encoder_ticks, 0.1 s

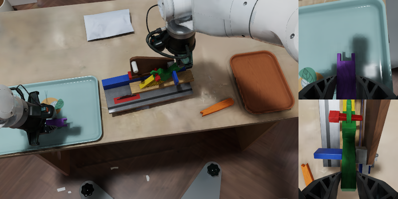R joints 15 -78 -44 -61 44 27 63, 521 -113 148, 1 -7 -100, 99 12 0, 18. L joints 13 -21 13 -92 -18 10 -49, 416 290 58, 15 -30 -94, -99 2 -16, 24. Camera 87 43 824, 43 -6 -90, -14 -99 0
2217,1161,1553,1356,2548,2358,2769,18,2199,1809,2200,1007,1847,2157,1490,24

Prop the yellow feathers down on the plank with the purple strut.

2217,1161,1553,1356,2548,2358,2769,0,2179,1817,2219,749,2011,2373,1604,0
